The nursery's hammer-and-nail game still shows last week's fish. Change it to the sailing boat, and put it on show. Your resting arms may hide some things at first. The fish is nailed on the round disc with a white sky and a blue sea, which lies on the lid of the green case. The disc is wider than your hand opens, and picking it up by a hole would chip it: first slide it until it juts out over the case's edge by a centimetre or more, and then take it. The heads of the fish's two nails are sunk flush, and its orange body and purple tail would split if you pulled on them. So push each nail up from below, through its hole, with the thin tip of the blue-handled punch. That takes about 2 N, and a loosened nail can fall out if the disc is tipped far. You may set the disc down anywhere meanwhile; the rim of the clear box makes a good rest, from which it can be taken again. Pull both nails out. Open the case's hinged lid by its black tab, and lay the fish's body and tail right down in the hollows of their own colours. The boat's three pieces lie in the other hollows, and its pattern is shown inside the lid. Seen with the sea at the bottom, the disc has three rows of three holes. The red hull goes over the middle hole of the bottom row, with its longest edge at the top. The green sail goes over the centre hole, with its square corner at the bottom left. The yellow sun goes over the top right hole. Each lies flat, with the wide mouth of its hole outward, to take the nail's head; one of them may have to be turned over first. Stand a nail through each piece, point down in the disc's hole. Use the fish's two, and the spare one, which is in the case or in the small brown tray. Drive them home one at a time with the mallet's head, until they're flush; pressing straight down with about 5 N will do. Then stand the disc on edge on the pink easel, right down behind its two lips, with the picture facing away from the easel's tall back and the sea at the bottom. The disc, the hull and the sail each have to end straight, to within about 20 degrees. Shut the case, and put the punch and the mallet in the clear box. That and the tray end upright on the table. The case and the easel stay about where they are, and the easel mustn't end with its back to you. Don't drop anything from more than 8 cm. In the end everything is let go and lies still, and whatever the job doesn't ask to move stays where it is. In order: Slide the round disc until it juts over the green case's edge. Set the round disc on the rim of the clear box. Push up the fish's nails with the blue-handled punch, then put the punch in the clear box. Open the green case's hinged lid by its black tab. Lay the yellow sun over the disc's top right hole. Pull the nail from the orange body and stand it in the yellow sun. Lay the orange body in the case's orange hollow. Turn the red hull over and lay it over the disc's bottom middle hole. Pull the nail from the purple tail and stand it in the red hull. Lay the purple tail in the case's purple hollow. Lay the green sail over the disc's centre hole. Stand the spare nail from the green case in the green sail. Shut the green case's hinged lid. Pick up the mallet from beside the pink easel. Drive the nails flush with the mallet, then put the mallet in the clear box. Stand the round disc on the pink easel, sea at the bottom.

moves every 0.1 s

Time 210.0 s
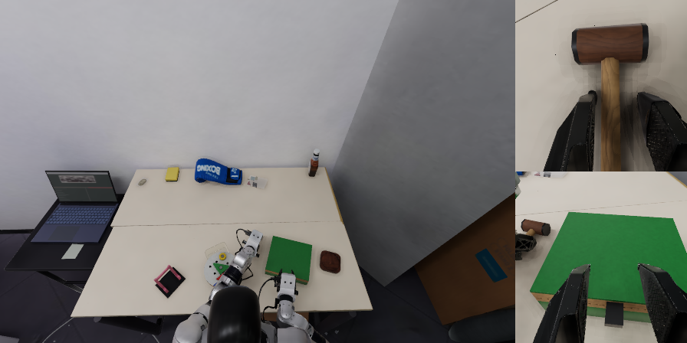C547 R531727330514532594599499486036e558717257 L498752371519572566590514459029e469710303

hold
L498497500500499500500
L497494499
L496485497
L497477495
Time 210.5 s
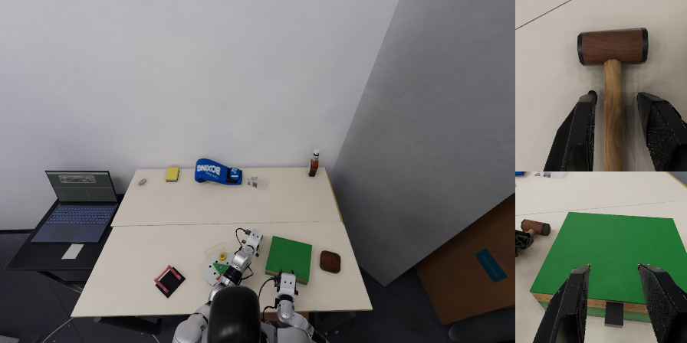C547 R531727330514532594599499486036e558717257 L497749371519572567590514459029e468711303

L497471493501501501500
L497470491502502501500
Re506495505 L497474489506506502500
Re506495506 L495477488509509503500
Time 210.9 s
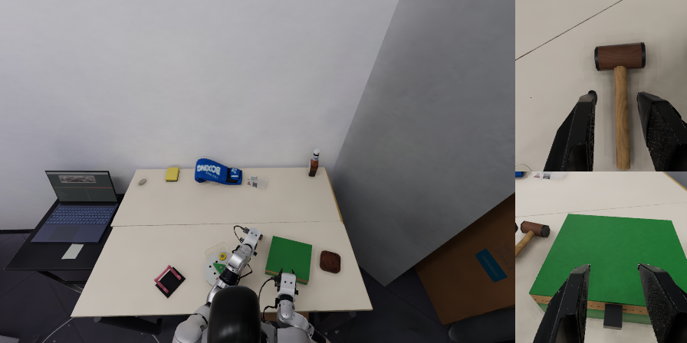C547 R531727330514531594599498486036e559716258 L494740368519569570588519457029e465713302

R499502499 L496480486513513504500
R500504499 L497480484515515505500
R501502499 L498481483516517505500
L498481483516517505500
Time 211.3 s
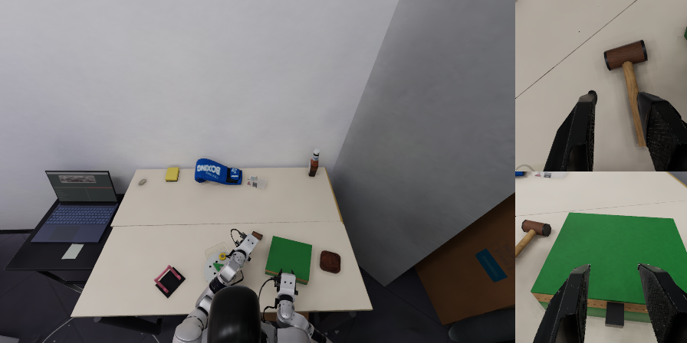C547 R531727330514532594599499486036e560715258 L491734364525558577578535448029e455718299

L499481482517517504505
Re505495505 L499480482517516503505
Re506495506 L497479482517516503500
L494478484517515504500
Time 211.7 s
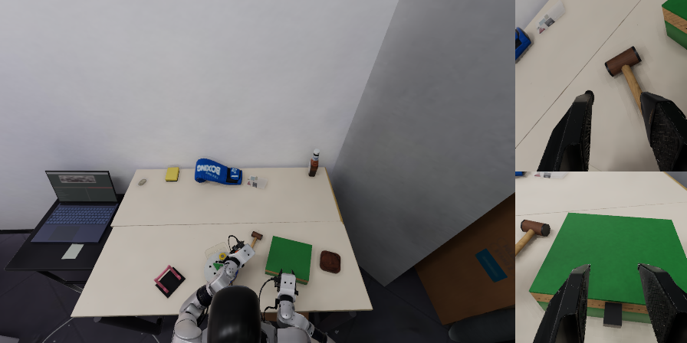C547 R531727330514532594599498486036e561714259 L489728357538545581564550442034e442719295

R498502501 L493478484517514504500
R498502501 L493478483517514504500
R495502506499500501500 L491475485518513504500
R493502511 L489472486519513504500
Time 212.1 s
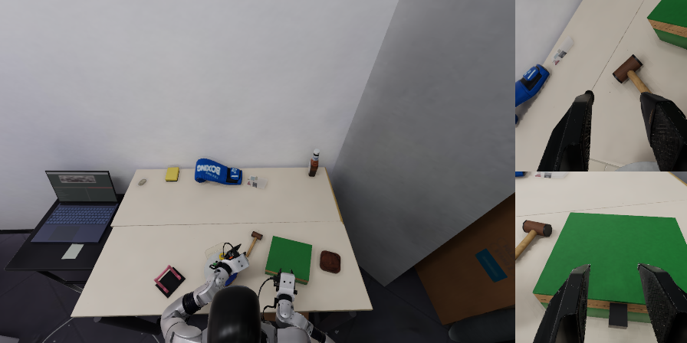C547 R530727331514532594599500485036e559716262 L486722351549533581549566443034e429716290

R486505521497501502500 L489474488518512503500
R481509527495502502500 L488478489517511504500
R482509524494502502500 L490482493513508502500
R484510524493502501500 L488484493513507502500
